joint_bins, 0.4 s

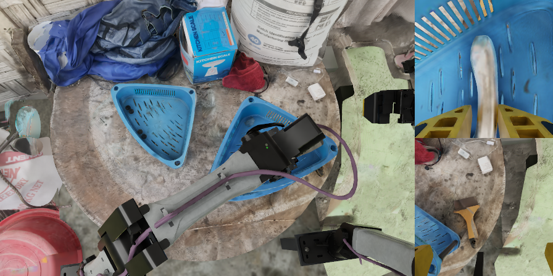R joints -13 77 96 -82 -5 -10, 277 -362 302, 46 -2 -89, -4 -100 0, 94. L joints -63 119 110 -52 -3 7, 236 -148 165, 27 -41 -87, -92 -37 -11, 21. Camera 65 92 832, 32 -10 -94, -12 -99 7

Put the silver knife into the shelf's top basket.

128 128 128 128 128 128 255 128 128 128 128 128 128 0
